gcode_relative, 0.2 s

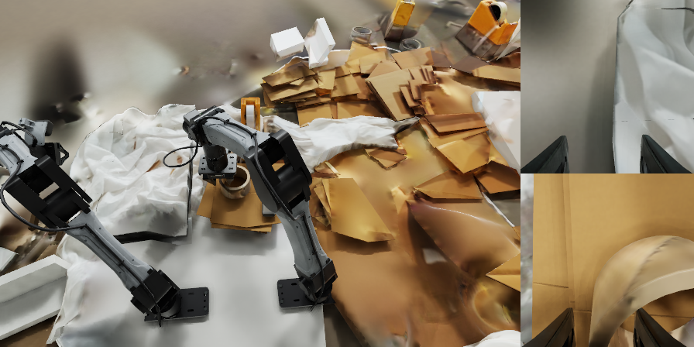R 318 43 80, -2 -1 -100, -8 -100 1, 40. L 449 548 100, 61 -3 -79, -3 -100 2, 47. Camera -185 -38 838, 56 -4 -82, -9 -100 -1

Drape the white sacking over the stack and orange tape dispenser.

T1 G91 G1 X-0.4 Y-0.5 Z-1.1 A0.1 B-0.1 C-0.1 S40.0
T2 G91 G1 X-0.3 Y-0.1 Z-0.6 A0.0 B0.2 C0.0 S46.8
